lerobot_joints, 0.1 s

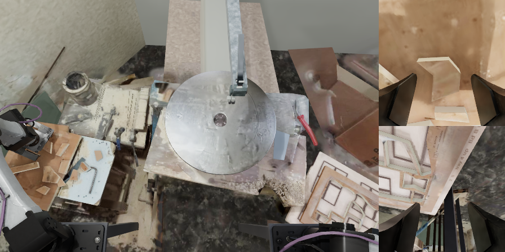R joints -98 156 66 2 0 5, -38 -600 -251, 0 -3 -100, -97 23 -1, 70. L joints 38 172 88 17 -12 -27, 327 589 -306, 17 40 -90, 92 -39 0, 81. Camera 55 1 738, 32 0 -95, 1 -100 0
{"right_j1.pos": -98.4, "right_j2.pos": 156.3, "right_j3.pos": 65.9, "right_j4.pos": 1.9, "right_j5.pos": -0.2, "right_j6.pos": 4.8, "right_grip.pos": 81, "left_j1.pos": 37.8, "left_j2.pos": 172.3, "left_j3.pos": 87.6, "left_j4.pos": 17.3, "left_j5.pos": -12.1, "left_j6.pos": -26.6, "left_grip.pos": 93}

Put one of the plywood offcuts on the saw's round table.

{"right_j1.pos": -98.4, "right_j2.pos": 156.3, "right_j3.pos": 65.9, "right_j4.pos": 1.9, "right_j5.pos": -0.2, "right_j6.pos": 4.8, "right_grip.pos": 81, "left_j1.pos": 37.6, "left_j2.pos": 173.6, "left_j3.pos": 87.9, "left_j4.pos": 18.6, "left_j5.pos": -12.3, "left_j6.pos": -26.6, "left_grip.pos": 93}
